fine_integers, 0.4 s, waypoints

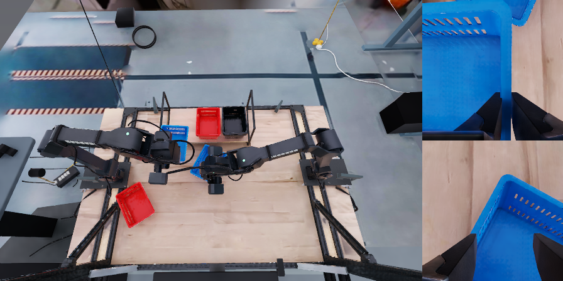R -13 38 120, 16 57 -81, 98 0 19, 34. L 6 177 209, 19 -25 -95, -98 7 -21, 5. Camera -258 14 916, 44 0 -90, -1 -100 -1
-1320,3834,11974,-18742,-19948,-7905,3374,633,17689,20852,20710,-22715,4850,531

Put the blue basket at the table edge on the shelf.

-2529,5863,10938,-21380,-15171,-11059,3418,14949,16206,19307,21144,-22343,4868,0
